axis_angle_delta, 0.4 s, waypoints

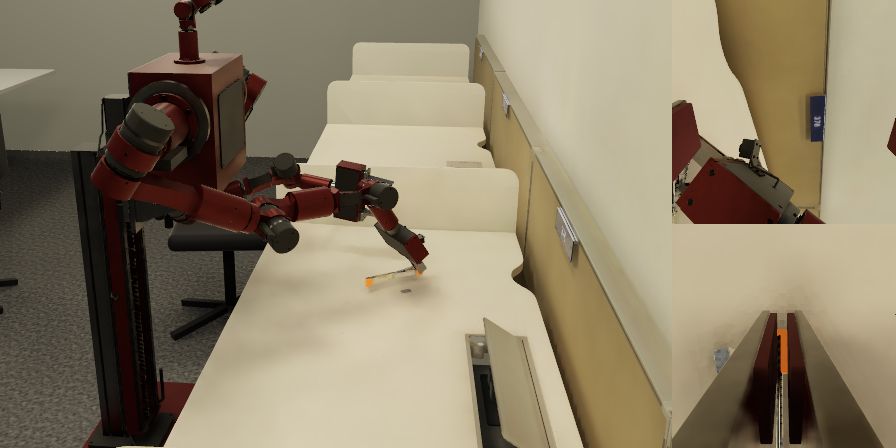R 539 189 35, 48 30 -83, 53 -85 -1, 4. L 442 301 185, 96 -26 -10, 7 -12 99, 92. Camera 516 -1778 871, -10 93 -34, 99 10 0

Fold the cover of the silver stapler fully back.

right position: -0.2 0.5 -0.4; rotation: -0.28 -0.18 0.94 0.9; gripper: 0.0
left position: 0.0 0.0 0.0; gripper: 9.2
